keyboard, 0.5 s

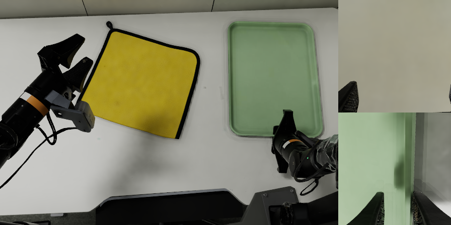R 298 936 232, 3 86 51, -3 51 -86, 24. L -174 636 326, 55 12 82, 0 99 -14, 72. Camera 962, 0 95 30, 100 0 0

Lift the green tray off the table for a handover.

R> d1 f1 w6 i1 x6 L> x1
